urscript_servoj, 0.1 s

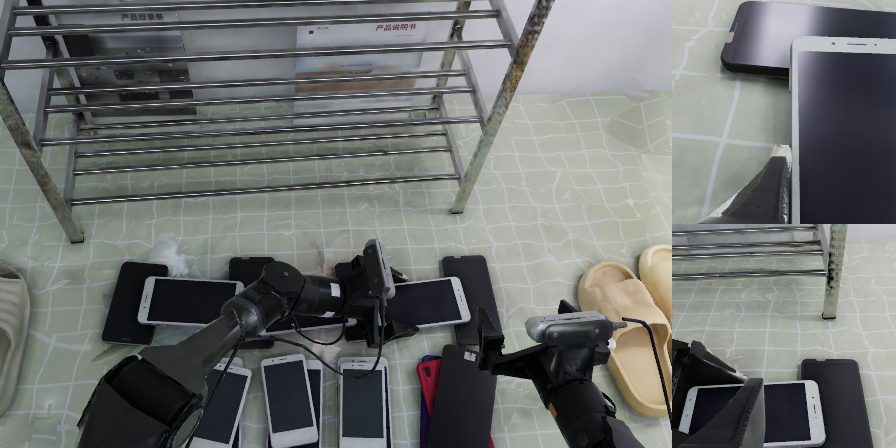R joints -10 50 -20 -62 -13 58, 292 -306 193, 92 2 -38, 2 -100 0, 100. L joints -37 147 -112 96 -42 -73, 395 -197 24, 5 -89 -46, -100 -5 -1, 81. Camera -2 5 903, 53 -11 -84, -10 -99 6
servoj([-0.1669, 0.8808, -0.3421, -1.0745, -0.2201, 1.0186]) # right
rq_move(3) # right
servoj([-0.6489, 2.5607, -1.9619, 1.6837, -0.7409, -1.2668]) # left
rq_move(50) # left

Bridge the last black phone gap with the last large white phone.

rq_move(0) # right
servoj([-0.6468, 2.5667, -1.9655, 1.6567, -0.7445, -1.2774]) # left
rq_move(26) # left
